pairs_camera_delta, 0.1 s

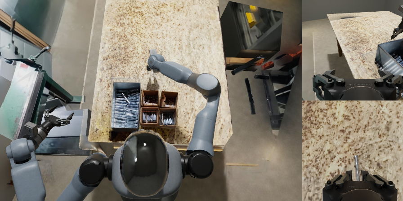R 6 -229 1342, -8 -1 100, 98 -18 8, 22. L -475 48 1009, 29 -56 78, 93 35 -10, 103. Camera 1248, 1 -32 -95

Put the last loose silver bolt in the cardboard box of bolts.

R: position x=+3 y=-2 z=+8 rotation rx=+0.3 ry=+0.5 rz=-0.1 grip=+1
